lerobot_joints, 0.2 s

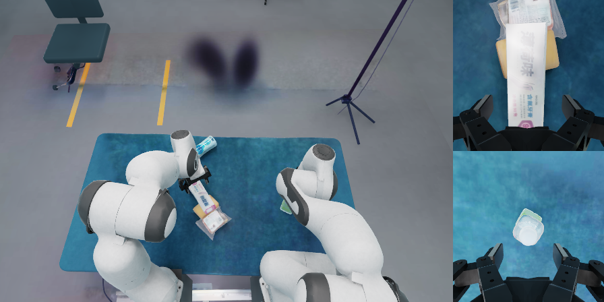R joints -6 -33 -8 -165 -6 133 34, 317 -327 209, 1 0 -100, -100 -2 -1, 62. L joints -34 7 17 -142 -19 136 104, 392 97 105, -25 -12 -96, -47 88 1, 85. Camera -94 -2 1265, 50 -3 -87, -4 -100 1
{"right_j1.pos": -6.4, "right_j2.pos": -32.9, "right_j3.pos": -8.1, "right_j4.pos": -165.4, "right_j5.pos": -5.8, "right_j6.pos": 133.0, "right_j7.pos": 34.5, "right_grip.pos": 73, "left_j1.pos": -34.3, "left_j2.pos": 6.7, "left_j3.pos": 16.7, "left_j4.pos": -142.3, "left_j5.pos": -18.5, "left_j6.pos": 135.6, "left_j7.pos": 104.5, "left_grip.pos": 100}

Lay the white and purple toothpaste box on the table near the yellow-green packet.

{"right_j1.pos": -6.3, "right_j2.pos": -34.1, "right_j3.pos": -7.8, "right_j4.pos": -164.7, "right_j5.pos": -5.7, "right_j6.pos": 131.0, "right_j7.pos": 34.7, "right_grip.pos": 73, "left_j1.pos": -34.3, "left_j2.pos": 6.7, "left_j3.pos": 16.7, "left_j4.pos": -142.3, "left_j5.pos": -18.5, "left_j6.pos": 135.6, "left_j7.pos": 104.5, "left_grip.pos": 100}
